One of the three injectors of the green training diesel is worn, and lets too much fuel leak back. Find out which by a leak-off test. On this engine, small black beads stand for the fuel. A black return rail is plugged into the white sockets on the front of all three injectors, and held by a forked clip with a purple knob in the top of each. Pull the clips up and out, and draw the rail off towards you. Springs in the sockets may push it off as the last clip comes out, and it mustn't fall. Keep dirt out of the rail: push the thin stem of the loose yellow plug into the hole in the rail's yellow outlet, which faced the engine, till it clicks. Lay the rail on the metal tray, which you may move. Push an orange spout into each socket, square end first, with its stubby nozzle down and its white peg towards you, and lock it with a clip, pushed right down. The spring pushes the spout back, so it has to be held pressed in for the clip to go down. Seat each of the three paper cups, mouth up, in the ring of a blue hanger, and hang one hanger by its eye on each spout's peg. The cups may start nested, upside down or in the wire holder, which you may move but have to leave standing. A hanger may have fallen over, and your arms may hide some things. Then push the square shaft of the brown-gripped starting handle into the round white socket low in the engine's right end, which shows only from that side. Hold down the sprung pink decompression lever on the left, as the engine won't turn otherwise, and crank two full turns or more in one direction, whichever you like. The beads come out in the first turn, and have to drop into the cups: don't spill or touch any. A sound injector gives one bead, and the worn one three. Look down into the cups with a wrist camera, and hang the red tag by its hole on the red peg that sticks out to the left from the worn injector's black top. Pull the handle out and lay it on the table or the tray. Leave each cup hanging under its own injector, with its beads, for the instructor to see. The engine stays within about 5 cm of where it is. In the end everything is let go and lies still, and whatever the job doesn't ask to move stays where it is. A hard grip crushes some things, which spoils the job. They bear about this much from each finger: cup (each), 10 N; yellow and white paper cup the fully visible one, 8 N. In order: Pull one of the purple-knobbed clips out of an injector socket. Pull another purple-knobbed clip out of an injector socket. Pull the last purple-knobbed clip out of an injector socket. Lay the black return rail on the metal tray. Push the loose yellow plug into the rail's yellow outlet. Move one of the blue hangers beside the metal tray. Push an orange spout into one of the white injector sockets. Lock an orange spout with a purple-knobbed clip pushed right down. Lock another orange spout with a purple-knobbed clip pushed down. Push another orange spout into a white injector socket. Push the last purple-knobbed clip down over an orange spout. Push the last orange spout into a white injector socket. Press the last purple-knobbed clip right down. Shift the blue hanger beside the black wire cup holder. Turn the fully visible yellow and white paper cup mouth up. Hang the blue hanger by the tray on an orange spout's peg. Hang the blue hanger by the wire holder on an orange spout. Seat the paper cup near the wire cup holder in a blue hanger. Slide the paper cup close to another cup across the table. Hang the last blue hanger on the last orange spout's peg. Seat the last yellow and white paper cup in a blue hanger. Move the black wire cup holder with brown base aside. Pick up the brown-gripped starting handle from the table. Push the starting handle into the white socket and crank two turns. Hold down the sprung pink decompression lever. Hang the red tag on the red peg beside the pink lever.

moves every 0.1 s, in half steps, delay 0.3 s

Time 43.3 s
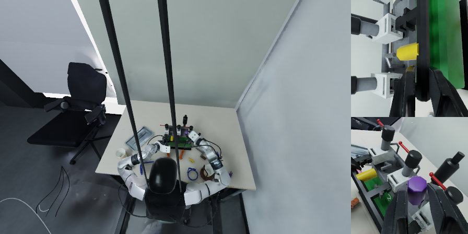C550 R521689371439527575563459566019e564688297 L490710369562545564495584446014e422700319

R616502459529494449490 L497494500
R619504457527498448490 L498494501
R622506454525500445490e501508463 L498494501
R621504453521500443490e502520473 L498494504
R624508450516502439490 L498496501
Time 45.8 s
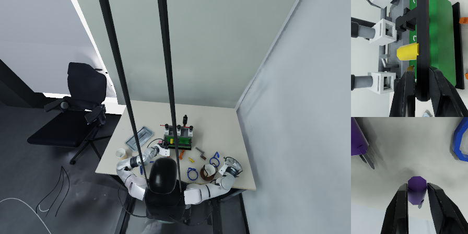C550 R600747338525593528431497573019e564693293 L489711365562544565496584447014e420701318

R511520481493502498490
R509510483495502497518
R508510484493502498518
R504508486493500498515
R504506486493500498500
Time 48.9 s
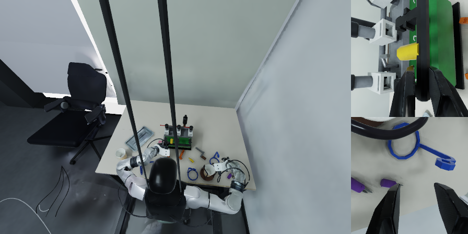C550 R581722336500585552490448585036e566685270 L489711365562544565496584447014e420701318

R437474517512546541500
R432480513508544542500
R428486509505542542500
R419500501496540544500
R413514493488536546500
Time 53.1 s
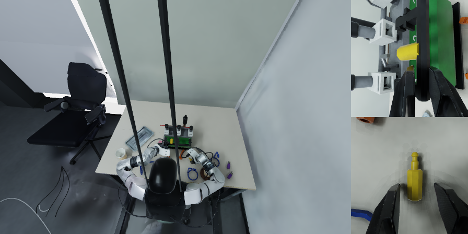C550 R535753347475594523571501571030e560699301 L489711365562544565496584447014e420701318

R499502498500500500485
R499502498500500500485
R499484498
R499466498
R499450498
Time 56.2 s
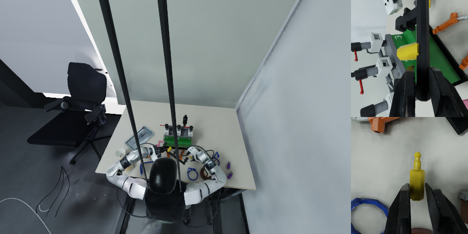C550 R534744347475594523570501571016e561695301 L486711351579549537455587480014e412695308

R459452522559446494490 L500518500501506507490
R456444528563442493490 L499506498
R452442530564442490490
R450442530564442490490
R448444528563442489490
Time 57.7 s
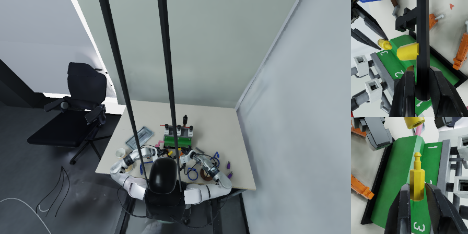C550 R508718359433542561476410535015e564693293 L487720350575558531440580495014e414697312

R488504502518484491490
R496504501508492497490
hold
hold
hold
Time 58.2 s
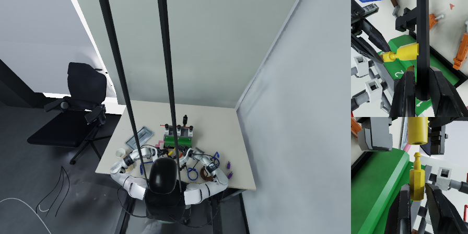C550 R503716360424535555462408505015e563695297 L487720350575558531440580495014e414697312

R496498501
hold
hold
hold
hold
R500500497500504500490
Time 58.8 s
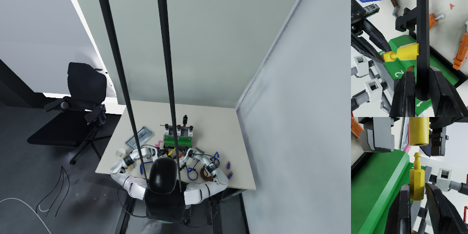C550 R503717360424535554461408505015e562695297 L487720350575558531440580495014e414697312

R501500492502506499490
R498500491
R499498496
R495500494
R490504490
R491504492
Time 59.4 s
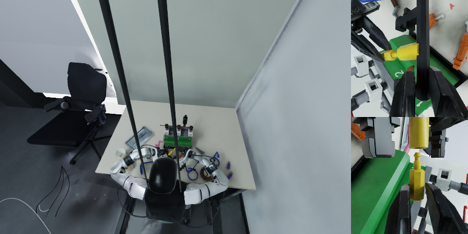C550 R503717359425534556462408505015e563696296 L487720350575558531440580495014e414697312

R491504492
R488506489
R491506489
R488506489
R487506487
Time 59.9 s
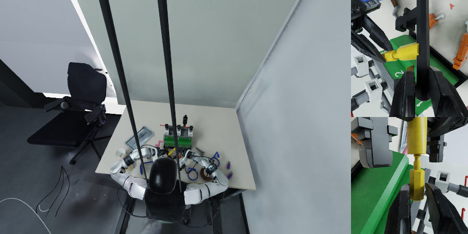C550 R501717358425534557461408505015e563696296 L487720350575558531440580495014e414697312

R488508489
R488506489
R486508486
R486506486
R487504487
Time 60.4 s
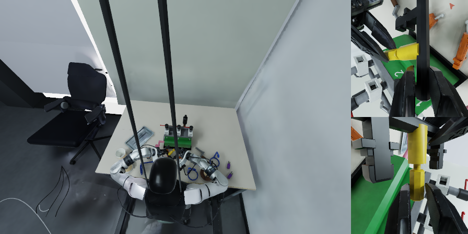C550 R499717357426534558461408505015e563697296 L487720350575558531440580495014e414697312

R488504489
R488504489
R488504489
R488502489
R491502489
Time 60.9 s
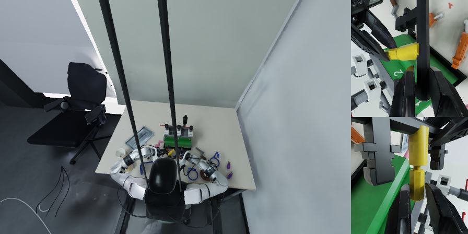C550 R499718357427534559461408505015e563698295 L487720350575559531440580495014e414697312

R494502492
R496502495
R496500495
R496500495
R499500498
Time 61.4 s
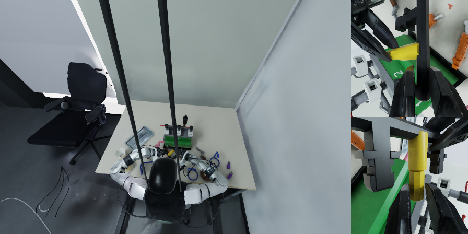C550 R498718356426534558461408505015e562698295 L487720350575559531440580495014e414697312

R500500500498498501490
R501500502
R501500504495498504490
R501500504
R502500503
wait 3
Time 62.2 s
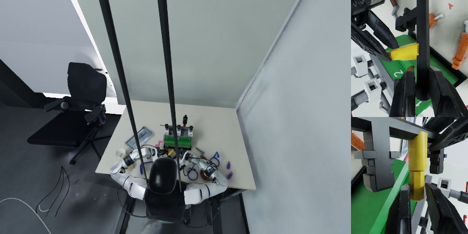C550 R498718356425534557462408506015e562698296 L487720350575559531440580495014e414697312

hold
R501500502500502500516 L472494504490484503490
R500500500500504500516 L444490506479470506490
R501502502500506500513 L409484514471452508490
R505502503502508499500 L393486516468442508490
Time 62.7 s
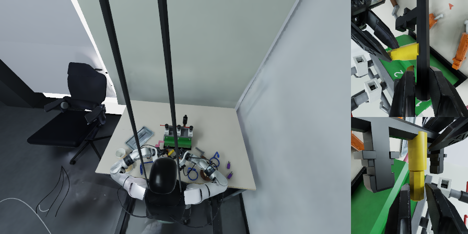C550 R498718356424534556463407506016e562698296 L487720350575558531440580494014e414696311

R517494492 L392484519470438504490
R529488482 L395482522476434501490
R538480477 L399482527481432495490
R536476474 L398486529484430492490
R523482484 L405492537485428484490
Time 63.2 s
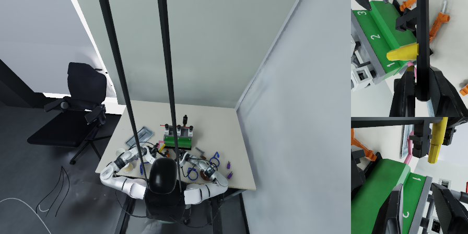C550 R499718354425535557463407508030e563697294 L467717354559568544447573458014e408684301

R508488494 L403500541487426480490
R500494500 L401518543484424477490
R502498503 L400530541481424476490
R502498503 L408544545481426476490
R505500503 L409552546483426478490
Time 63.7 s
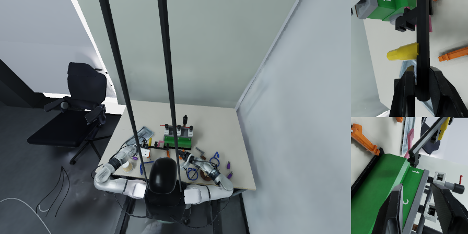C550 R504716350425534557463407507030e566691289 L448714362539569562484571431014e409671294

R505500503 L416560551487428480490
R504500502 L414562555489430483490
R502500503 L422578556492434486490
L419590556492434493490
L435576544496448498490
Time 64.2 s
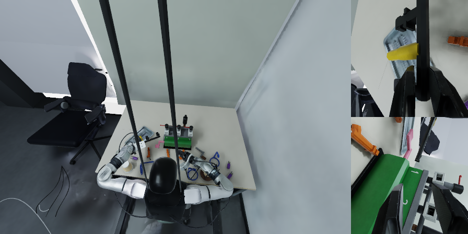C550 R504715350425534557463407507030e566691289 L433725373520570569537560429014e408683299

L442560530498460501490
L457548514499478506490
L474546505499492506490
L481544502499498506490
L484546500
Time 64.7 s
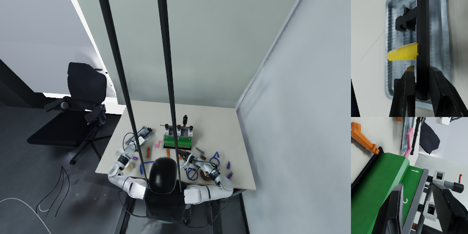C550 R504715351426534558463407507030e566691289 L423741383499571571567553448014e412699307

L488530497
L486514496498502507490
L487508493497502505514
L487508493495502504514
L489508493495502504512
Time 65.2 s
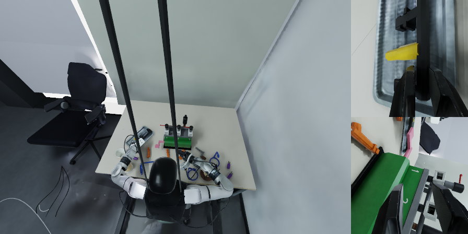C550 R504715351426534558463407507030e566691289 L422749384497570572568554451014e415704308

L491504495495502504500
L493504495
L495502497
L494500499
hold
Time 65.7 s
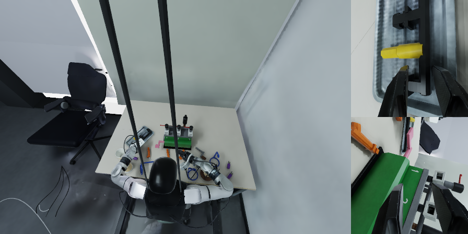C550 R504715351426534558463407507030e566691289 L421750384497571571567554449026e415704308

hold
hold
hold
hold
hold
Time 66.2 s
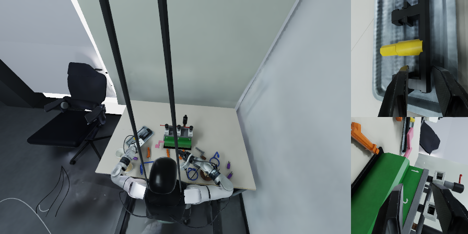C550 R504715351426534558463407507030e566691289 L420750383496571570567554449026e414703308

R497492515492514509500 L501480489
R495482532484528518500 L501462479
R501474540472542530500 L533456464499508493500
R514474543469550535500 L568464457499516486500
R536478535468554540500 L603474446497526477500
R550482527468552543500 L622478444498532471500
R568488515467546549500 L631478440497534467500
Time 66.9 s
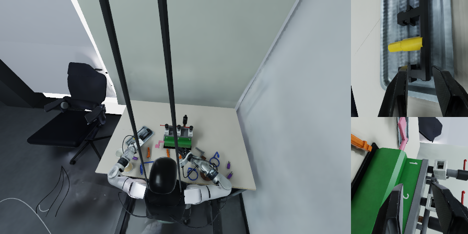C550 R504713356433532567477405522030e565694290 L421745379497571570565554447026e411700305

R575484507472540555500 L631476440495532465500
R583482498475532558500 L631476437494530464508
R585472494480526562500 L629478434494530464508
R583466488481516566500e500506439 L629482431493530462505
R581458487483510569500e496516447 L629480431492530461500
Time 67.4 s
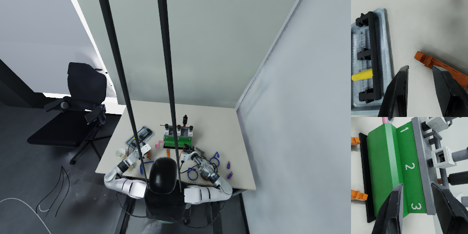C550 R519713359450532580527418550030e565696284 L449740366531570564560538430030e410699301

R582454481482504568500 L628480429492532461500
R584458474480502565500 L625484426490534462500
R588462469478500563500 L626484423490536462500
R591466466476500563500 L626484423490536462500
R599472460473502557500 L622484419490538465500
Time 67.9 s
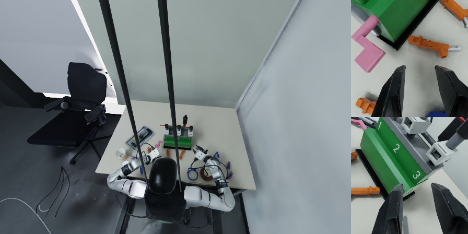C550 R537710354444523580565453559030e565697273 L477735352562559551551519416034e413706302

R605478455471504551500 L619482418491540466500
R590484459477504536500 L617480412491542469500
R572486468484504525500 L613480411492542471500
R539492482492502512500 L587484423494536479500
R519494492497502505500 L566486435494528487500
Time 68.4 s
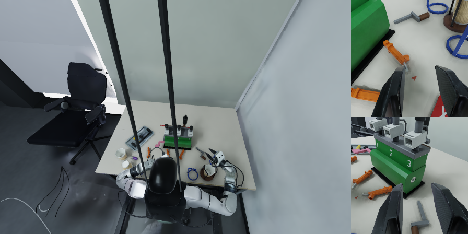C550 R555706347438515577577492563030e565696269 L501730339585543531532505405034e421715305

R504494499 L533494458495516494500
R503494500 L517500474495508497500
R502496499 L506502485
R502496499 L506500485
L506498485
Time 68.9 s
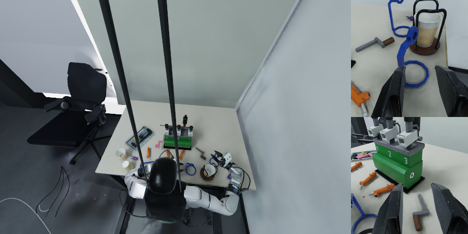C550 R562706344438514577578502562030e565695269 L516727327594532512513500401034e430721309

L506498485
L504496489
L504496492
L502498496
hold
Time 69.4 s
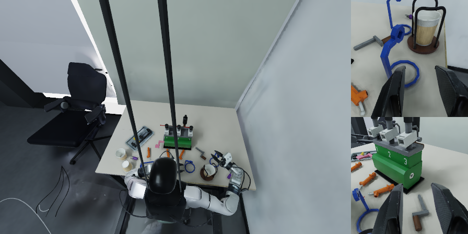C550 R562705343438514577578502562030e565694269 L516727326594533512513499401034e430721309

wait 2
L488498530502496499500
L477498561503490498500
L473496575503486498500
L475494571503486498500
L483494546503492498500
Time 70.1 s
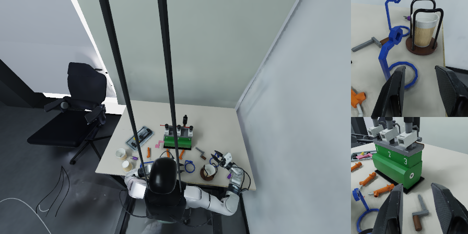C550 R562705343438514577578502562030e565694269 L515727329594531512513499401034e429721309

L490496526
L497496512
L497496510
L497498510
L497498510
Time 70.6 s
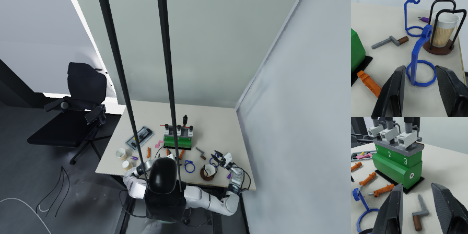C550 R562705343438514577578502562030e565694269 L512727337594530517518499402034e428719309

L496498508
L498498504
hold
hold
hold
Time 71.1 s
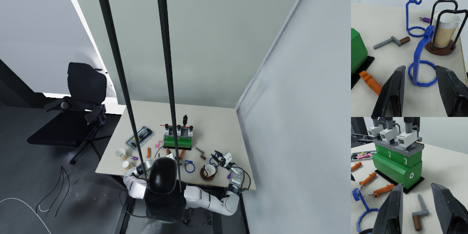C550 R562705343438514577578502562030e565694269 L512727338594530518519499402034e429720310

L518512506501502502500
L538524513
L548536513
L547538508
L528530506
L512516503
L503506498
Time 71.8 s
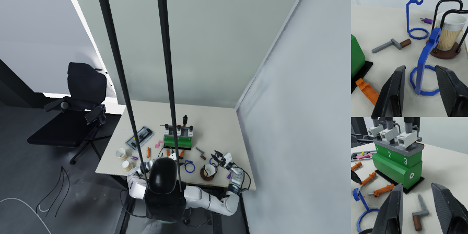C550 R562705343438514577578502562030e565694269 L518729340594530517518500402034e433721312

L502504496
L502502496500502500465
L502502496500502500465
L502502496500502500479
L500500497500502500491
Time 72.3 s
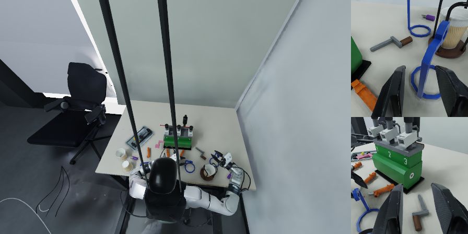C550 R562705343438514577578502562030e565694269 L520732341594531518518501402021e436722312

L502502499498500501491
L502502499498500501491
L500484500
L498468501
L499450498
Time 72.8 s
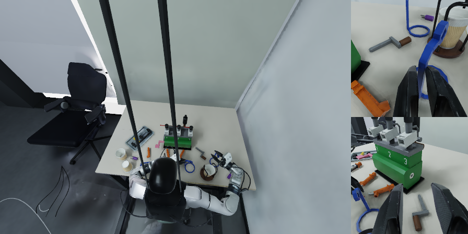C550 R562705343438514577578502562030e565694269 L521732340594530517517501402009e436722313

L500442500
L499462498
L500480500
L500490500
L500492500
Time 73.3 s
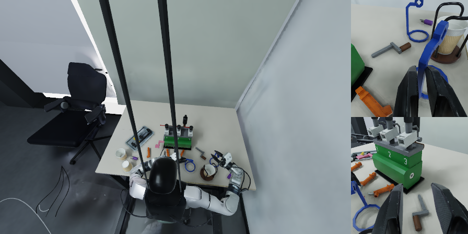C550 R562705343438514577578502562030e565694269 L521725340593532517517501401009e437720315

L500492500
L500492500
L501494502
L500496500
hold
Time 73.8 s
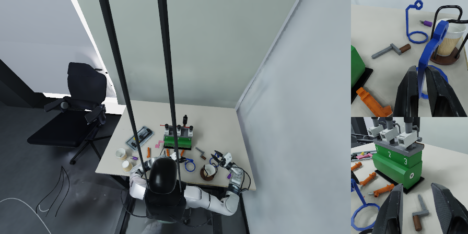C550 R562705343438514577578502562030e566694269 L521724340593532517517500402009e437720316

hold
hold
hold
L467488503500496503491
L433478505498494504491
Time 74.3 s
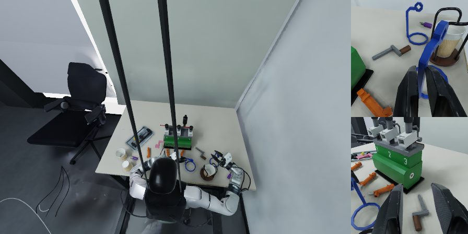C550 R562705343438514577578502562030e566694269 L521724340594531517517500402009e435719315

L398464509497490505491
L388452510494490502491
L385444519496490501491
L386438527497488500491
L389436540500486497491
L390432549503484495491
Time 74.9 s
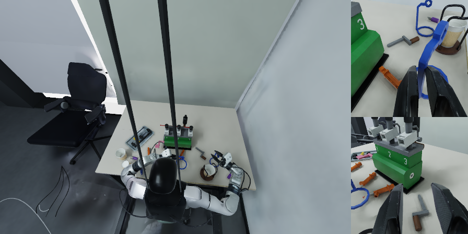C550 R562705343438514577578502562030e566694269 L502718343591535522524499403009e423713311

L393434567506480495491
L393436577509478495491
L394444589515476496491
L395456599519472498491
L398476609524468501491
